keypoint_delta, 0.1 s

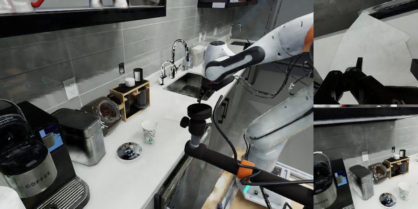R 273 507 950, -1 97 23, -78 13 -61, 76. Camera 851, 0 50 87, 100 0 0

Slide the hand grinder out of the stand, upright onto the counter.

R451516534436513486474484483
